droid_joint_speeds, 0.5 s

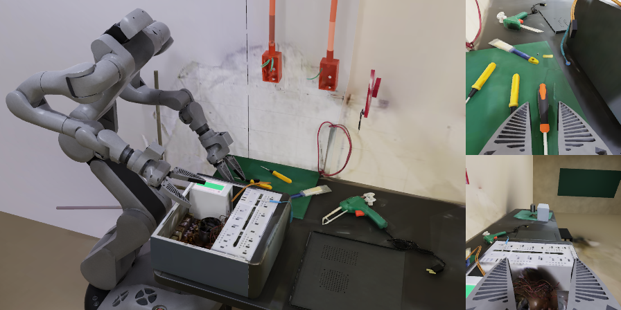R joints -129 2 9 -164 5 -17 7, 336 -254 266, 93 2 -38, 3 -100 2, 119. L joints 95 5 13 -146 9 59 -4, 347 126 47, 65 -15 -74, -23 -97 0, 51. Camera 909 -1460 1325, -28 77 -56, 94 34 0

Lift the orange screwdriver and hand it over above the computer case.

[0.00, 0.00, 0.00, 0.00, 0.00, 0.00, 0.00, 0.01, 0.00, 0.00, -0.02, 0.05, -0.02, -0.05, 0.00, 0.69]
